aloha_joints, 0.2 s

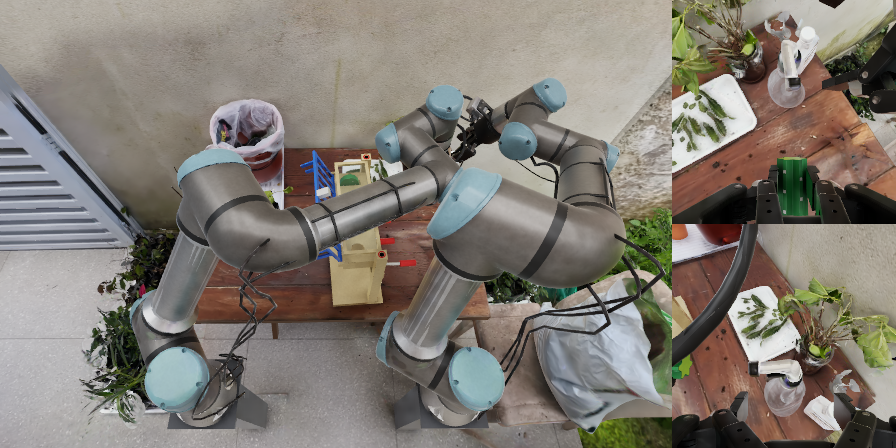R joints 59 -77 99 -114 -60 89, 625 -365 211, 29 41 -87, 87 -49 6, 80. L joints 31 -55 66 -109 -85 -207, 532 -268 201, 15 -8 -99, -51 -86 -1, 29. Camera -134 -17 1036, 52 0 -85, 0 -100 0
[0.546, -0.964, 1.145, -1.899, -1.482, -3.617, 0.33, 1.036, -1.350, 1.728, -1.998, -1.050, 1.546, 0.91]

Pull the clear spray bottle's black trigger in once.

[0.522, -0.941, 1.102, -1.861, -1.460, -3.791, 0.32, 1.080, -1.245, 1.676, -1.975, -1.048, 1.410, 0.91]
